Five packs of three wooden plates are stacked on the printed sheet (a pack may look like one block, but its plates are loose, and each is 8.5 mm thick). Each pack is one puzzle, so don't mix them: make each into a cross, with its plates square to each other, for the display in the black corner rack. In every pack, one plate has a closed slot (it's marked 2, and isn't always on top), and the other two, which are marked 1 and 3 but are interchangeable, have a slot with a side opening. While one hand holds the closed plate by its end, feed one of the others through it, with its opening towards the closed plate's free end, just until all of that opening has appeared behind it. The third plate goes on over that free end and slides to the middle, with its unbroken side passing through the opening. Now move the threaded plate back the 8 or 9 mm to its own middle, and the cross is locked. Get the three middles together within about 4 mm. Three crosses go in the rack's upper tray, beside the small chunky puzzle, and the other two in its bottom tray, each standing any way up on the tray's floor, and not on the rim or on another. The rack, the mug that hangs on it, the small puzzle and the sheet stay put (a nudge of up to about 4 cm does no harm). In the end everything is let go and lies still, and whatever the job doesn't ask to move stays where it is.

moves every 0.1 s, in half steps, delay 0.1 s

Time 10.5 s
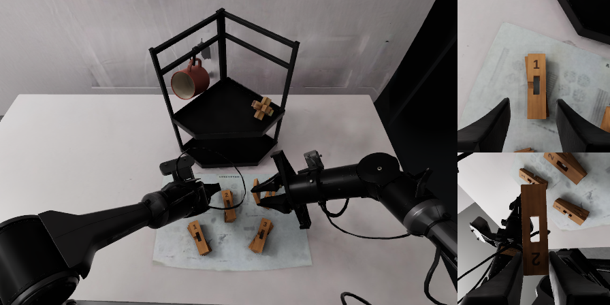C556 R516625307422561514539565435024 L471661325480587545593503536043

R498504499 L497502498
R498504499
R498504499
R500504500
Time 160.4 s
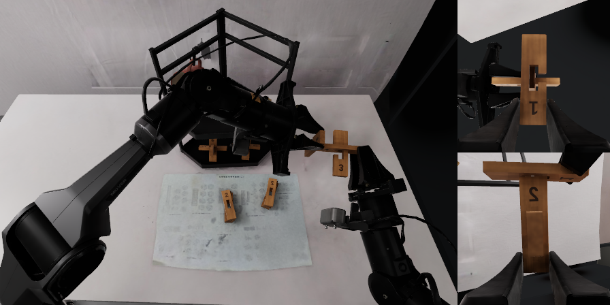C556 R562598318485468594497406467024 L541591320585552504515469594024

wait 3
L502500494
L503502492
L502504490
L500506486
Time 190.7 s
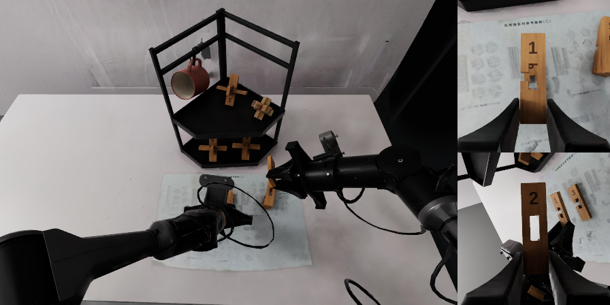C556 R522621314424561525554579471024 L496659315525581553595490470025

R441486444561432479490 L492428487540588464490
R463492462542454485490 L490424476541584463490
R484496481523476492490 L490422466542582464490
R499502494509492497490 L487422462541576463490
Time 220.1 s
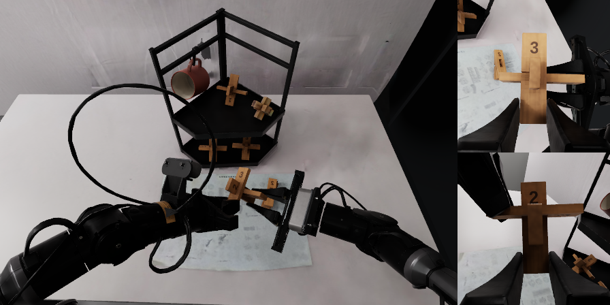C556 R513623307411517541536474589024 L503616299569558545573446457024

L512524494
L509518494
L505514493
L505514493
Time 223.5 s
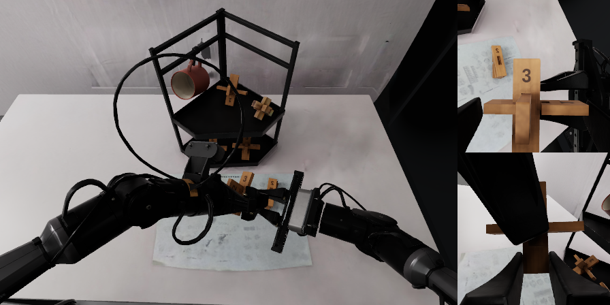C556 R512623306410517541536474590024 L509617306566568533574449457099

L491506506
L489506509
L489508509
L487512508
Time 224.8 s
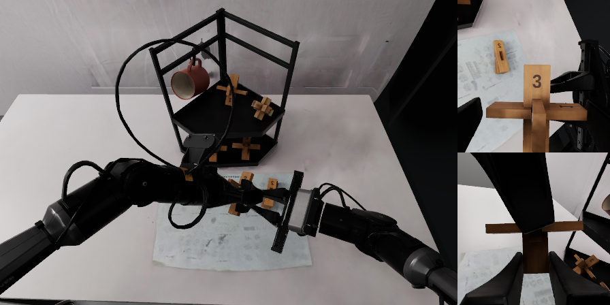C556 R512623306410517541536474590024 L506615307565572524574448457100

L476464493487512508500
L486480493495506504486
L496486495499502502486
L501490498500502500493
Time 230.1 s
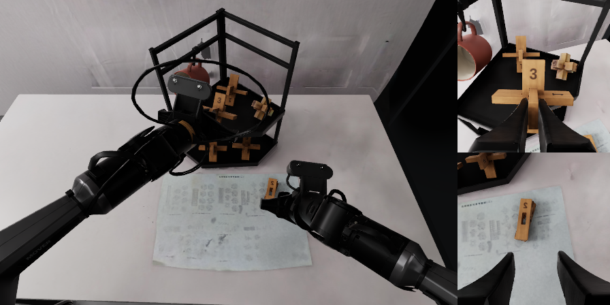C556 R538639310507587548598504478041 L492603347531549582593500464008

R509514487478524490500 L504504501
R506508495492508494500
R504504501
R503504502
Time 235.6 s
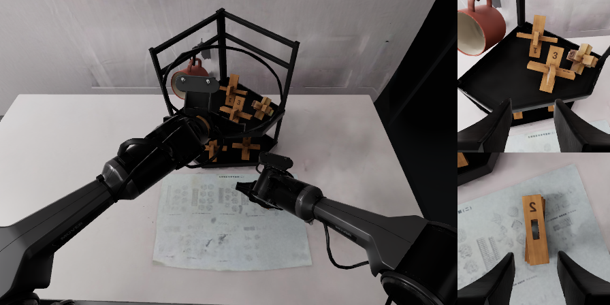C556 R528661325516591538595497468041 L493609347513569571599493489040

L523528474468498500500
L512512489490502500500
L509502497
L510498500
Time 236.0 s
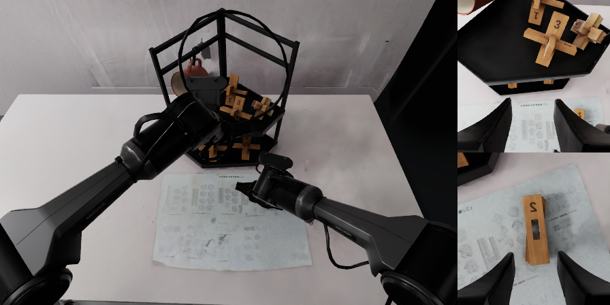C556 R528661325516591538595497468041 L494613344511578561599492493040

L510498500
L510500500
L507500500
hold
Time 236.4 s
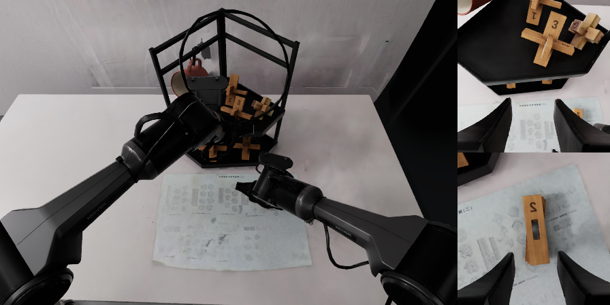C556 R528661325516591538595497468041 L495613344511578561599492492040

hold
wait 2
R503514499500492500500
R504526501500486500500
R506532502500482500500
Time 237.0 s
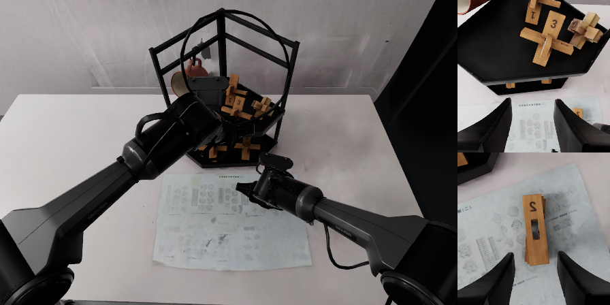C556 R528663324515591538595497470041 L496613344512578561599492492040

R503522502500486500500
R501520503501490498500
R499520502
R500524500
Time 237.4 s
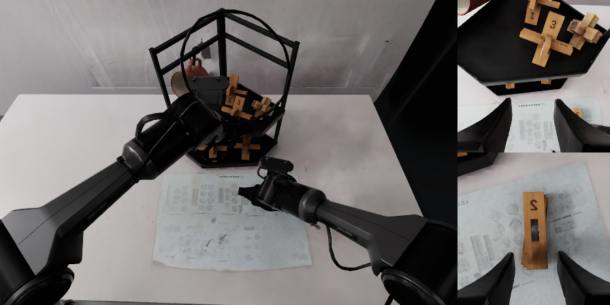C556 R529665325512591540597498475041 L496613344512578561599492491040

R500526500
R499522497
R498522499
R499522497
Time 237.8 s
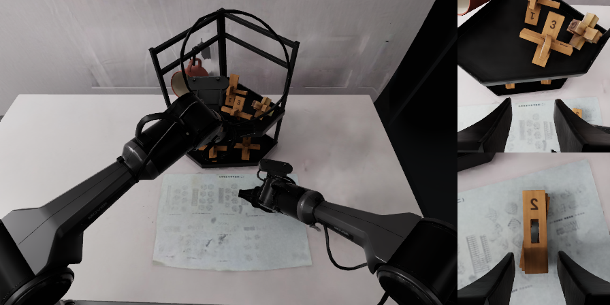C556 R529668325512591540597498476041 L496613344512578561599492491040

R499518497
R499514497
R498510499
R498508499
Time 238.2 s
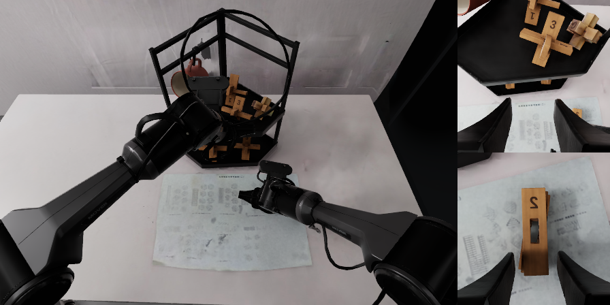C556 R529669325512591540597498476041 L496613344512578561599492491040

R499508497
R499508497
R498506499
R498504499
hold
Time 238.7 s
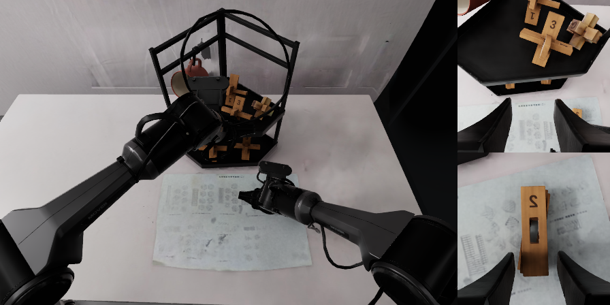C556 R529670325512591540597497476041 L496613344512578561599492491040

hold
hold
R498500499499500502471
R498500499499500502471
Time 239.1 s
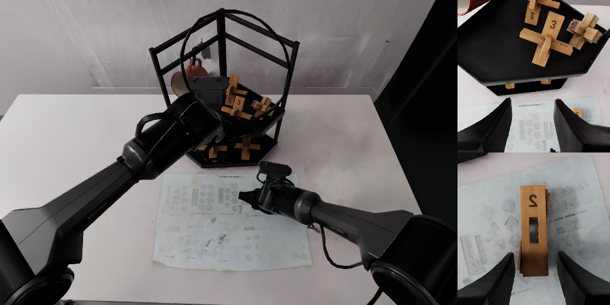C556 R529670325512591540597497476028 L496613344512578561599492491040

R498500499500500500484
R498500499500500500489
R498500499500500500489
R500500500500500500489
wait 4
R510472500496504502490
R520444499495510504490
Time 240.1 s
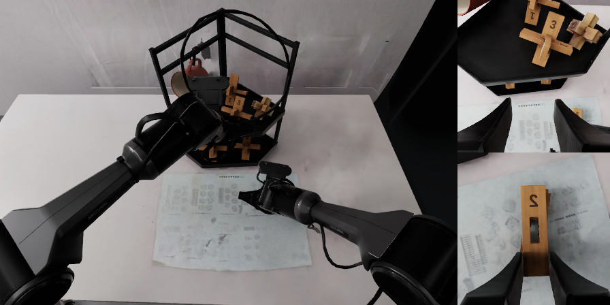C556 R529670325512591539597497477024 L496613344512578561599492491040

R559438485483530515490
R596444474470552525490
R607454458463564540490 L538540490495506504500
R601460446460568550490 L577580480490512508500
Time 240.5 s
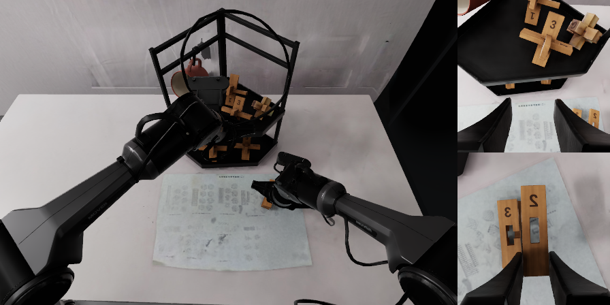C556 R539662323510595528591503459024 L496613344512578561599492491040

R575454445468564563490 L602610469488518511500
R554446450475562571490 L605622461486518512500
R534428468490558578490 L597620455489518512500
R521414483500556580490 L590618451492516511500
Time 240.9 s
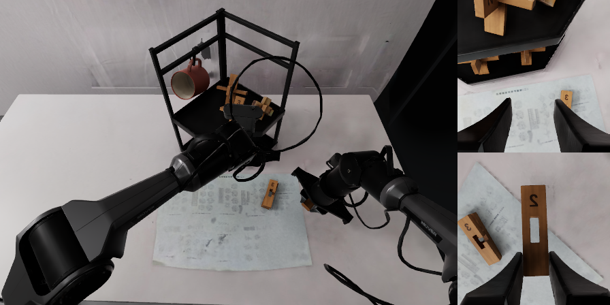C556 R554653315479597512559523422024 L515635337513585552598498479040

R519394504517552580490 L581616447492516511500
R522380518531550578490 L572618445494514513500
R534366528546550571490 L547614460496510509500
R545354534555550565490 L527606475498506506500
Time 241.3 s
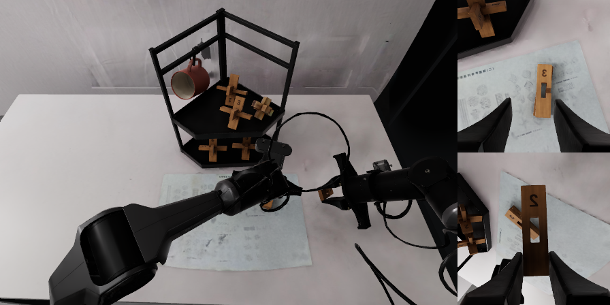C556 R559636317448578536516550415024 L528655327512588546595503470040

R532396524541532543490 L508568489
R512442511524514522490 L496534499
R497476501510502510490 L492508502
R495488497504498505490 L493500503
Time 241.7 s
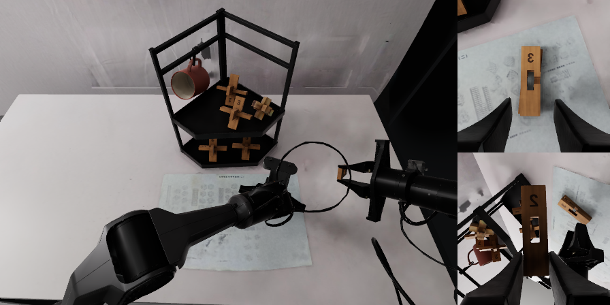C556 R564625321443560556494565424024 L530663325513588546595503468040

R495490497 L492502502
R495490497 L491500503
R497492498 L492500502
R498494499 L494500501
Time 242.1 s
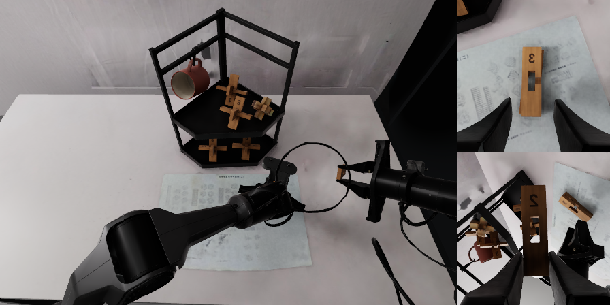C556 R563624321442559556494565424024 L529664325512588546595504468040

hold
hold
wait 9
L500516500
L500528500
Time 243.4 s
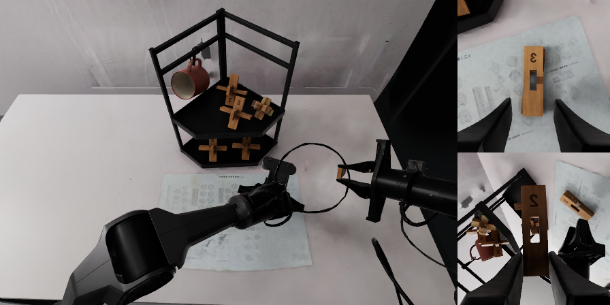C556 R563624321442559556493566425024 L529664325511588546595504469040

L502532501
L502536501
L502538501
L501536498
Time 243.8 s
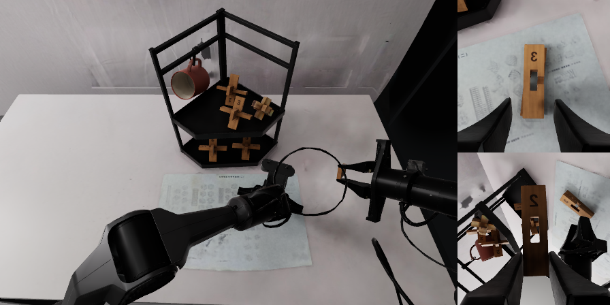C556 R563624321442559556493566425024 L529667326512588547595504469040

L501534498
L501528498
L501530498
L501530498
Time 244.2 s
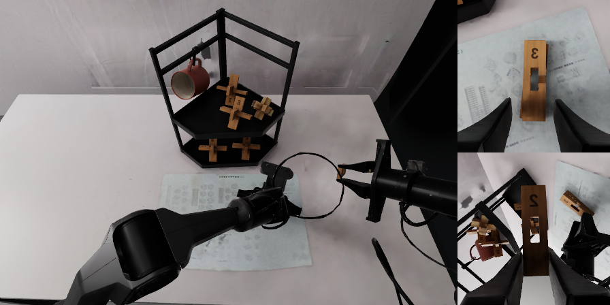C556 R563624321442559556493566425024 L528670326512587547595504469040

L501526498
L501522498
L501516498
L501514498
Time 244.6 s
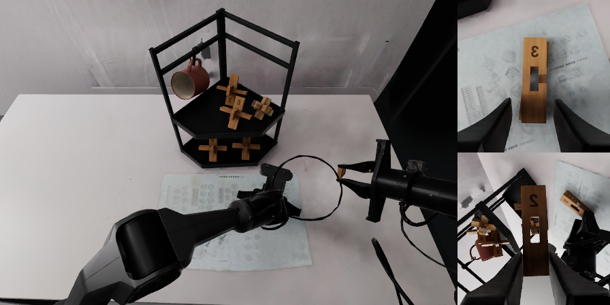C556 R563624321442559556493566425024 L528671326512587547595504469040

L501514498
L501514498
L501512498
L501508498
hold
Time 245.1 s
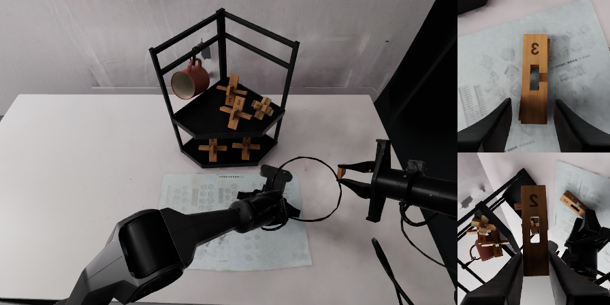C556 R563624321442559556493566425024 L528673326511588546595504469040

hold
hold
L501500498500500500473
L500500500500500500473
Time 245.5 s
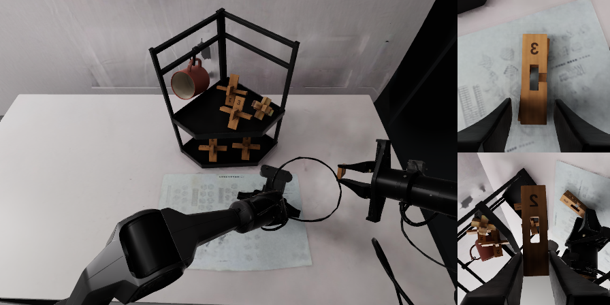C556 R563624321442559556493566425024 L528673326512588546595504469028

L500500500500500500485
L500500500500500500489
L500500500500500500489
L500500500500500500489
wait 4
L498468503503502499490
L495438504504504501490
L475420514518530505490
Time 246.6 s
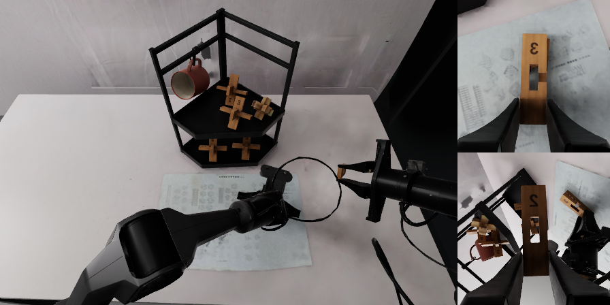C556 R563624321442559556493566425024 L529671326512587547595504468024

L457410526530554509490
L445422527538572512490
L445434527542580512490
L445440523547582513490
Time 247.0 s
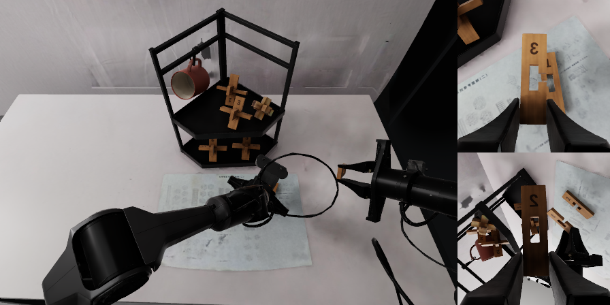C556 R563624321442559556493566425024 L520660329524580554578517440024

L447440519548584511490
R463498508480508525490 L445436516549582510490
R423496517460516550490 L443434512552582509490
R394496519440522568490 L442434503554582510490
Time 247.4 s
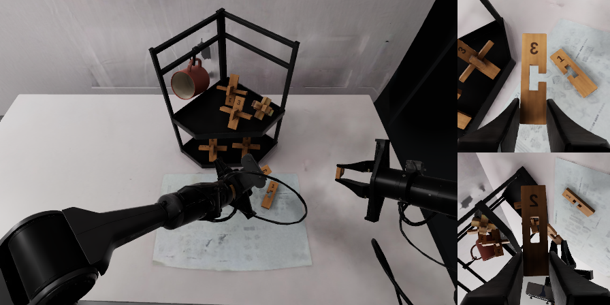C556 R558623321437557553486559420024 L509652332546569556542539418024

R390502521431524571490 L442436496555580512490
R390506514423524566490 L442440489556578510490
R391510510419524563490 L441440483556578510490
R390512501414522557490 L437440483559576509490
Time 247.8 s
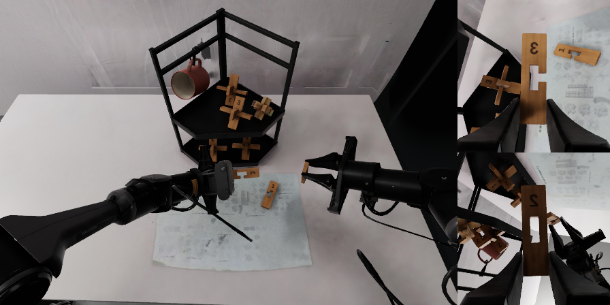C556 R541623322424550542463519409024 L500644332564558550507561421024

R390514497412522553490 L429440483559576509490
R390518487408520548490 L454452478548560509490
R390520482407520543490 L482462473535542505490
R429514490436514526490 L514472476520524502490
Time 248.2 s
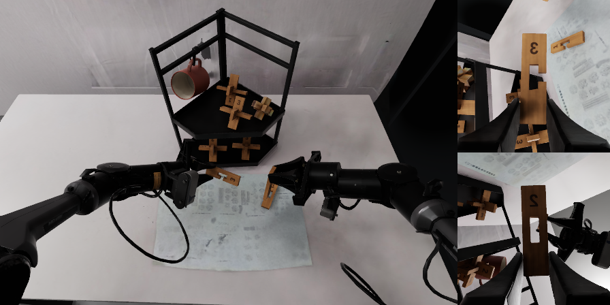C556 R520625319413543525456457421024 L489637329579549536475580446024

R466510500465510512490 L529478483511510498490
R490504508488506504490 L523484492507502497490
R496502509 L513486499
R496502509 L501488506
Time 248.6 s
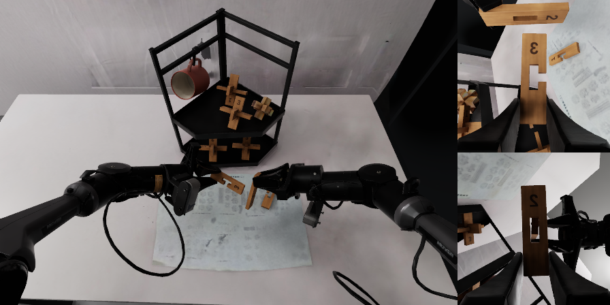C556 R516626318412542522456444430024 L493636326582548533471582451024

R496502509 L498488506
R497502508 L498488506
R499502504 L498488506
L499492504
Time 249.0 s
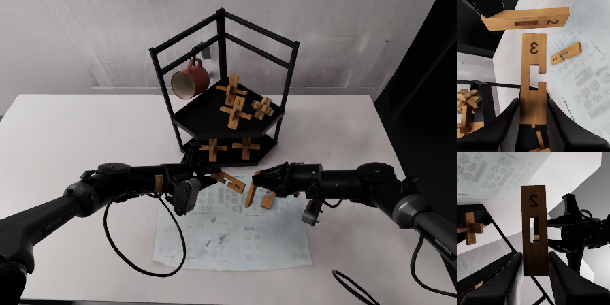C556 R516626319412542523455443431024 L493635327581547534472583452024

L501496503
hold
hold
hold
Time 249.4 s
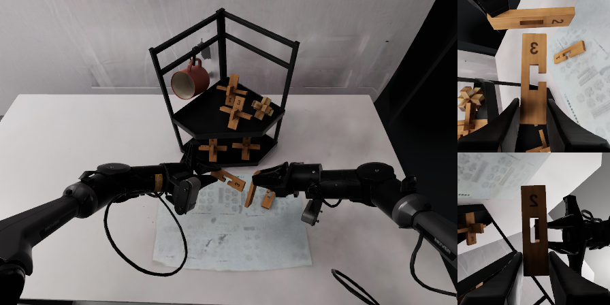C556 R516626319412542523455443431024 L493634327581546535473583452024

L508502496
L512502494502500497490
L516504491
L515502493503500495490
L512502494
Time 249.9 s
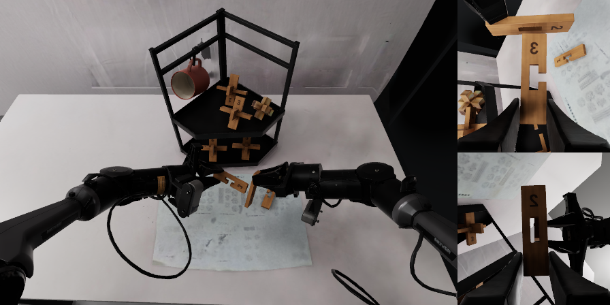C556 R516626319412542523455443431024 L495635326582545536475584453024

L511502495
L512502494
L509502497
L507500497
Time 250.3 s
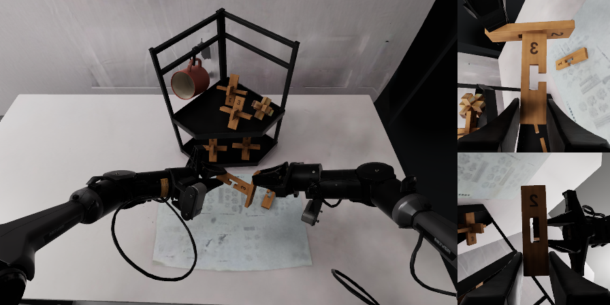C556 R516626319412542523455443431024 L497635325582544537475585453024

L505500496
L504498498
L502498497
L502498497
L502498497
L502498497
L502498497
L502498497
L502498497
L502498497
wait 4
L504500498
L504500498
L504498498
L506498499
L506492502
L508488506
L507488505
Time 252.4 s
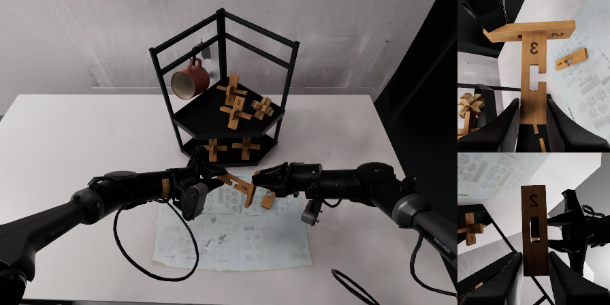C556 R516626319412542523455443431024 L497635325582544536475585453024

L507488505
L507490505
L507490505
L508490503
